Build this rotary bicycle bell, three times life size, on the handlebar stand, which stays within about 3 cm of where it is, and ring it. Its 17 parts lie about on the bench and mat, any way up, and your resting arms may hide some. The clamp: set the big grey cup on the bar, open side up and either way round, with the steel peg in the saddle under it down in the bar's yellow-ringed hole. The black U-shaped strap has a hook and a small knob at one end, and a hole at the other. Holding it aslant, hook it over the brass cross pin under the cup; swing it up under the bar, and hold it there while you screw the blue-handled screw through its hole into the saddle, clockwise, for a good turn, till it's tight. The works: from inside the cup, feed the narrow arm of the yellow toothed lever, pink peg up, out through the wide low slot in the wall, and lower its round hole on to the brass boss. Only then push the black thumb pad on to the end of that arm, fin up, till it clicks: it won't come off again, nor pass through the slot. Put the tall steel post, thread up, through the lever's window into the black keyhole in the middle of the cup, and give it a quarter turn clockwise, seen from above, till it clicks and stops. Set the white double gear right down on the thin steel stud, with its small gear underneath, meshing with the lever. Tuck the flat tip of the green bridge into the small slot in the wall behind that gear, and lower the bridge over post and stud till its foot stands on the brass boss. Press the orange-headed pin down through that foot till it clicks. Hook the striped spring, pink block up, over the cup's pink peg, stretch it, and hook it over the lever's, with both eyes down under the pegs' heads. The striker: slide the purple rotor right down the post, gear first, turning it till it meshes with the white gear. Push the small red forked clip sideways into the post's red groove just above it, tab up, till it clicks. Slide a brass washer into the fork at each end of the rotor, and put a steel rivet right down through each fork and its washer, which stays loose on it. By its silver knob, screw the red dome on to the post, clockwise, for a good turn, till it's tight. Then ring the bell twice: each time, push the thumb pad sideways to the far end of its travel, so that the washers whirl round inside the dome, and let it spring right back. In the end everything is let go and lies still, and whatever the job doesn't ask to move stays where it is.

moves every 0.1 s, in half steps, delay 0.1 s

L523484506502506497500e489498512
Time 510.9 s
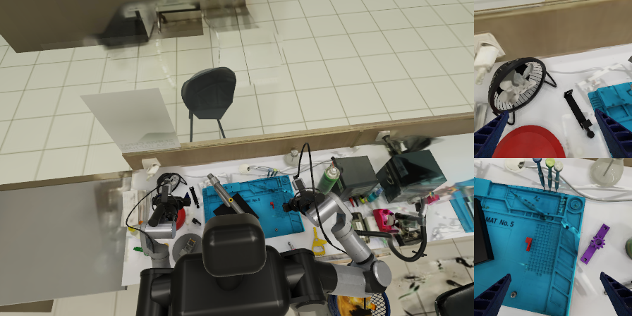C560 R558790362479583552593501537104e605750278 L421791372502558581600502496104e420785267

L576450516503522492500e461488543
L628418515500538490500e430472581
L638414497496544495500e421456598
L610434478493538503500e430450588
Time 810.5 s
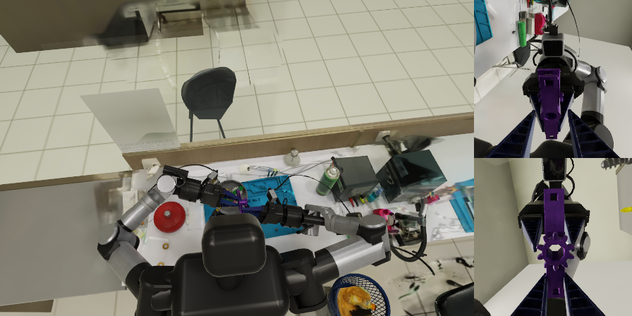C560 R498750335404476512475595484020e607724302 L498752343596523488525405516040e388744305

hold
hold
L500502500501500503460
L500500500501500503460
L499500502500500500474
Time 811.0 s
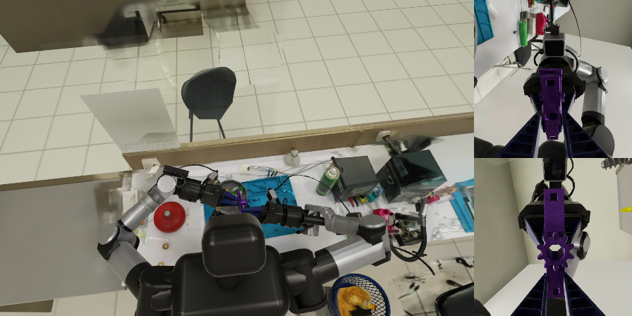C560 R497750335404476512474595484020e607724302 L498752343596524488526405516024e388744305

L499500502500500500478
L499500502500500500478
L499500502500500500478
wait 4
R500500500500500500514
R498500499500500500514
R500500500500500500512
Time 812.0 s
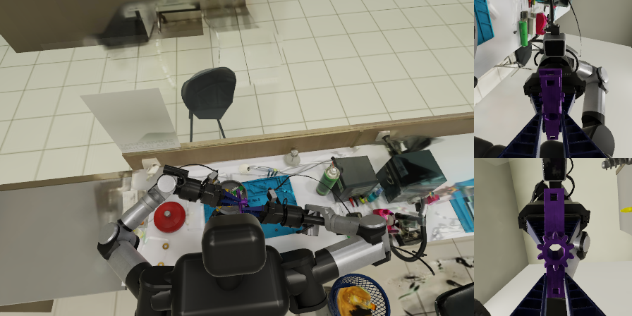C560 R497750335404476512475595484032e607724302 L498752343596524488526405516024e388743305

hold
hold
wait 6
R521506497e505492493
R571516488e512478479
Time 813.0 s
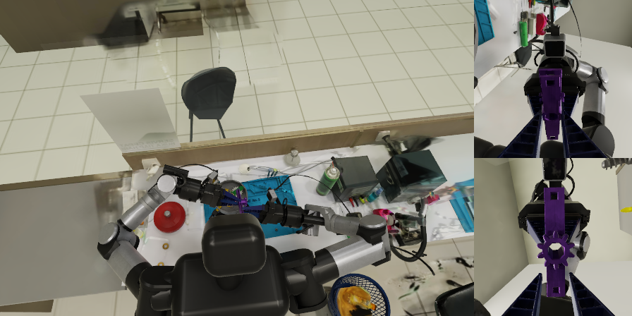C560 R501750334404475511474595484033e608722300 L498752343596524488526405516024e388743305

R608526480498498496500e515466467
R594524479e512470472
R543512491e505486489
R508504498
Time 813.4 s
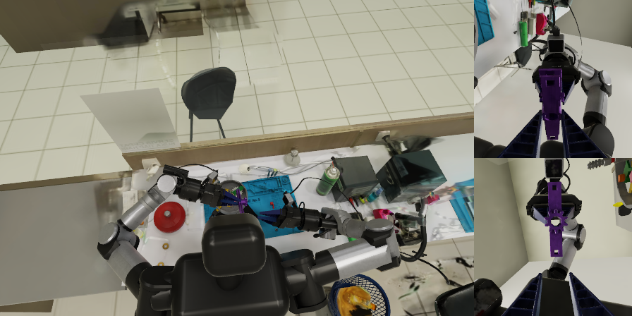C560 R515753330403478511476596483033e609718297 L498752343596524488526405516024e388743305

hold
hold
hold
R498502503501502498500e501498498
R497512512504508491500e503490492
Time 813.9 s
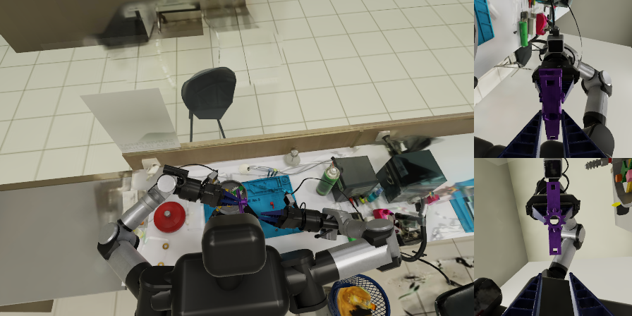C560 R515754331403479512477596484033e610716296 L498752343596524488526405516024e388743305

R495528521509518480500e505476486
R498542528513524470500e506464480
R502554526513524460500e504456476
R507562524513522453500e503448475
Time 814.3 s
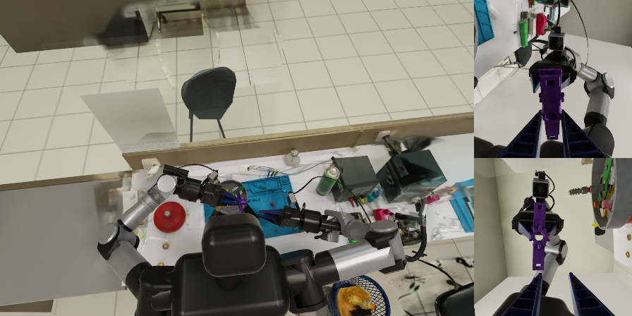C560 R516764338404502528501600496033e610710293 L498752343596524488526405516024e388743305

R516568516513518449500e499446477
R521572505513514446500e495446479
R527572492510508446500e492446483
R530566481505504450500e490452486
